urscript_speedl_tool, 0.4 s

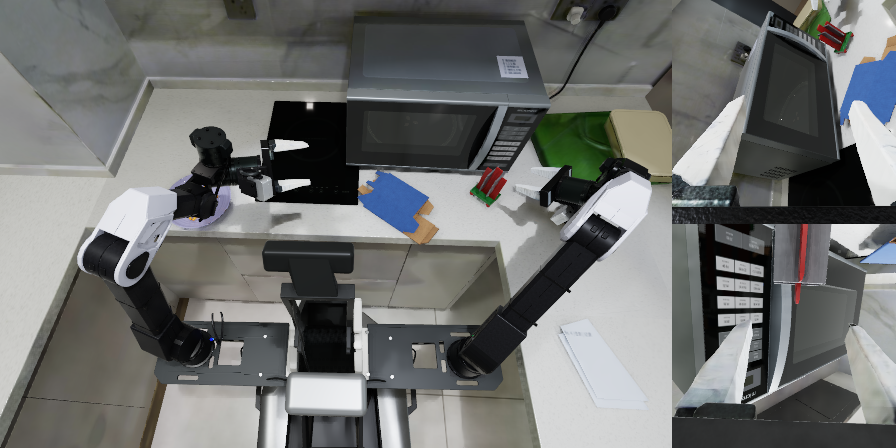R 469 735 540, -60 48 64, -73 0 -69, 71. L -85 595 480, 97 12 19, -1 88 -47, 77. Camera 888, -2 87 49, 100 2 0

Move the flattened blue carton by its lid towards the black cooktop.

speedl(in_tool([-0.022, 0.031, 0.033, -0.06, 0.07, -0.66]), a=5) # right
rq_move(61) # right
speedl(in_tool([0.000, 0.000, 0.000, 0.00, 0.00, 0.00]), a=5) # left
rq_move(60) # left
